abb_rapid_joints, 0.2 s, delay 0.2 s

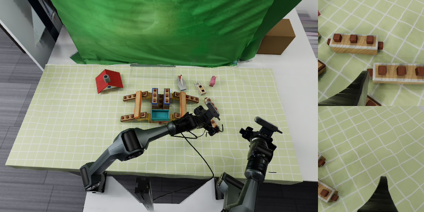R joints -28 49 -30 -2 32 3, 213 -420 172, 58 -35 -74, -49 -87 3, 56. L joints -64 133 -110 11 27 -12, 303 -244 95, 39 -60 -70, -84 -54 0, 99. Camera -83 -6 977, 45 3 -89, 5 -100 0
T_ROB_R: MoveAbsJ [-28.3,48.6,-30.1,-2.0,32.4,2.5], vmax, fine, tool0;
T_ROB_R: g_MoveTo 56.2;
T_ROB_L: MoveAbsJ [-63.8,132.5,-110.2,10.7,27.1,-11.7], vmax, fine, tool0;
T_ROB_L: g_MoveTo 98.9;

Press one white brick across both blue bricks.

T_ROB_R: g_MoveTo 57.3;
T_ROB_L: MoveAbsJ [-64.1,137.8,-115.4,10.9,27.1,-11.9], vmax, fine, tool0;
T_ROB_L: g_MoveTo 99.6;
